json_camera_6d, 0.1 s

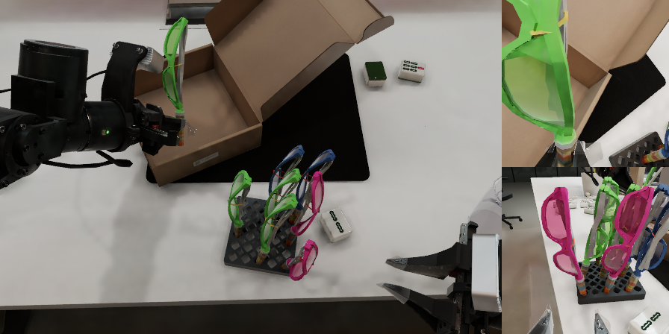R 171 129 503, -95 -21 24, 31 -83 47, 28. L -105 -59 589, 62 -10 77, 76 28 -58, 10. Camera 603, 0 -51 -86
{"right": {"position": [0.171, 0.129, 0.503], "rotation": [-0.098, -0.518, -0.850, 0.306, -0.828, 0.470], "gripper": 0.028}, "left": {"position": [-0.105, -0.059, 0.589], "rotation": [0.156, -0.955, -0.253, 0.765, 0.279, -0.581], "gripper": 0.010}}

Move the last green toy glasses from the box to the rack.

{"right": {"position": [0.171, 0.129, 0.503], "rotation": [-0.098, -0.519, -0.849, 0.308, -0.827, 0.470], "gripper": 0.028}, "left": {"position": [-0.105, -0.035, 0.567], "rotation": [0.180, -0.878, -0.443, 0.671, 0.439, -0.598], "gripper": 0.000}}
